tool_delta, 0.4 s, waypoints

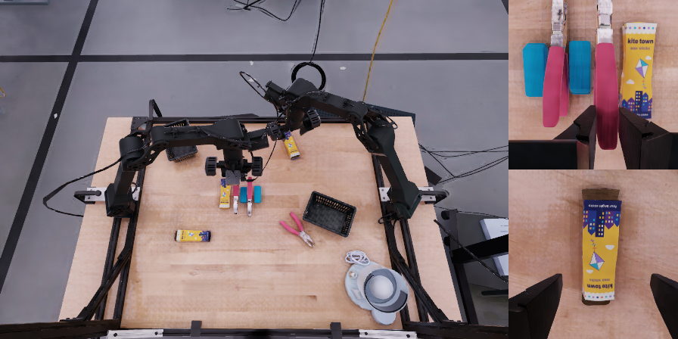R 128 961 561, 4 100 -2, 94 -3 33, 61. L -71 941 391, -1 99 -17, -100 -1 1, 15. Camera 1034, -1 91 41, 100 1 0

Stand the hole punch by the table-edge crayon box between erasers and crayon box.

R500500500500500500501 L494500526501500500485
